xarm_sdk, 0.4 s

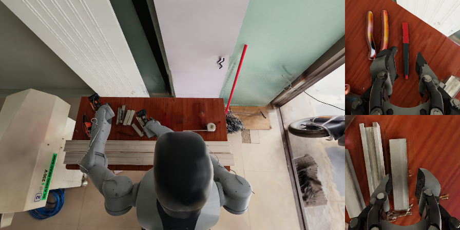R 464 213 24, 47 27 -84, 51 -86 0, 41. L 583 549 83, 58 40 -71, 56 -83 -1, 29. Camera 70 7 1237, 35 2 -94, 0 -100 -2
right.set_servo_cartesian([464.0, 212.5, 23.5, -180.0, -32.9, 30.4])
right.set_gripper_position(290)
left.set_servo_cartesian([583.2, 548.6, 82.9, -179.5, -45.0, 33.9])
left.set_gripper_position(201)

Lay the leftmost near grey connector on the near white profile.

right.set_servo_cartesian([461.5, 217.5, 19.4, -180.0, -33.1, 30.6])
right.set_gripper_position(82)
left.set_servo_cartesian([562.0, 519.5, 80.0, -179.6, -43.3, 34.7])
left.set_gripper_position(298)
